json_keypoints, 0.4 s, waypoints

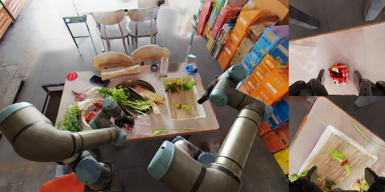R 367 -355 260, 20 16 -97, -61 79 0, 87. L 314 125 24, -3 -26 -97, 11 96 -26, 58. Camera -142 2 1067, 56 0 -83, -4 -100 -3
{"right": {"points": [343.0, -374.2, 375.4, 400.3, -396.8, 259.4, 334.6, -312.4, 259.7]}, "left": {"points": [317.4, 155.7, 139.8, 317.7, 162.4, 13.8, 309.4, 87.6, 33.9]}}

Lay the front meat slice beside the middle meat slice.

{"right": {"points": [342.8, -374.2, 375.3, 400.3, -396.9, 259.3, 334.5, -312.3, 259.7]}, "left": {"points": [317.2, 158.2, 177.6, 317.3, 164.8, 51.6, 309.2, 90.4, 71.6]}}
